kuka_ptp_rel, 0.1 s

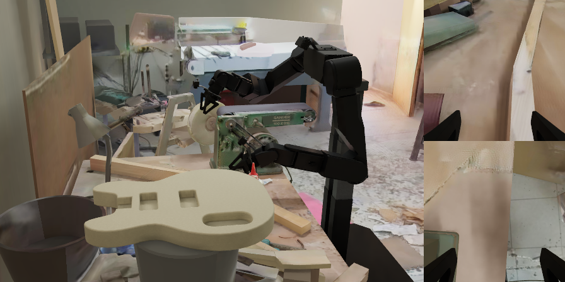R joints -42 37 43 -110 -39 -40 89, 479 -212 226, 48 8 -87, 12 -99 -2, 69. L joints -8 -8 0 111 10 -6 -40, 409 205 103, 88 -14 -45, -16 -99 0, 61. Camera 650 1784 803, -10 -93 -34, -99 10 0

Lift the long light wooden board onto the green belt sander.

R: PTP_REL {A1 -5.54, A2 0.29, A3 3.83, A4 2.38, A5 -4.38, A6 3.17, A7 -0.15}
R: GRIP(70.2)
L: PTP_REL {A1 -0.49, A2 -0.31, A3 -0.14, A4 0.34, A5 0.51, A6 -0.54, A7 -0.05}
L: GRIP(62.0)
